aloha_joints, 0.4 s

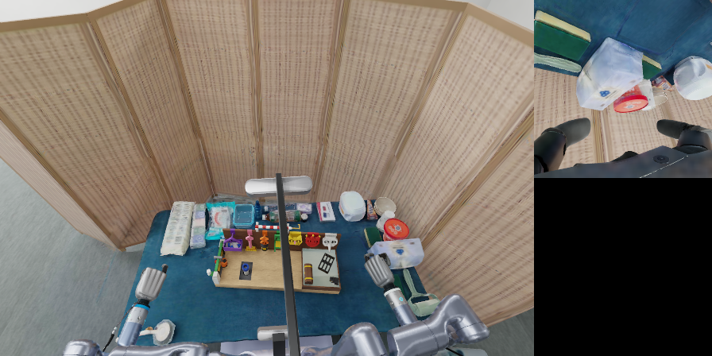R joints 14 -54 -7 -106 -90 90 -74, 338 -439 248, 53 -46 -71, 77 61 18, 65, tips -15 87 132, -23 144 135, -28 81 85, -45 82 78, -63 85 73. L joints -2 -45 -2 -102 94 85 42, 320 464 250, 47 22 -85, 84 -41 36, 90, tips 0 72 140, 10 153 148, 16 84 79, 34 90 74, 51 88 66. Camera -105 22 1252, 69 -2 -73, -5 -100 -2
[-0.043, -0.789, -0.040, -1.786, 1.634, 1.476, 0.736, 0.87, 0.000, 0.072, 0.140, 0.010, 0.153, 0.148, 0.016, 0.084, 0.079, 0.034, 0.090, 0.074, 0.051, 0.088, 0.066, 0.239, -0.945, -0.125, -1.845, -1.567, 1.564, -1.287, 0.62, -0.015, 0.087, 0.132, -0.023, 0.144, 0.135, -0.028, 0.081, 0.085, -0.045, 0.082, 0.078, -0.063, 0.085, 0.073]

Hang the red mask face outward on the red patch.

[-0.043, -0.789, -0.040, -1.786, 1.634, 1.476, 0.736, 0.94, 0.000, 0.073, 0.140, 0.010, 0.153, 0.148, 0.016, 0.084, 0.079, 0.034, 0.090, 0.074, 0.051, 0.088, 0.066, 0.307, -1.075, -0.107, -1.764, -1.643, 1.542, -1.468, 0.65, -0.015, 0.088, 0.131, -0.023, 0.144, 0.135, -0.028, 0.082, 0.085, -0.045, 0.082, 0.078, -0.063, 0.085, 0.073]
